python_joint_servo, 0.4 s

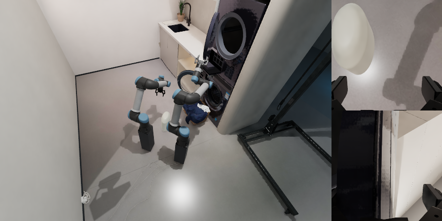R joints -190 -74 83 -222 -84 -175, 670 -205 1189, 84 -4 55, 4 100 1, 85. L joints 174 -55 87 -98 -96 166, 580 300 499, -40 -7 -91, -17 99 0, 85. Camera -968 -424 2073, 62 25 -74, 38 -93 0
right.servo_j([-3.322, -1.299, 1.448, -3.874, -1.468, -3.055])
right.gripper.move(0.085)
left.servo_j([3.040, -0.962, 1.512, -1.713, -1.677, 2.892])
left.gripper.move(0.085)

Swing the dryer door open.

right.servo_j([-3.253, -1.279, 1.428, -3.867, -1.540, -3.140])
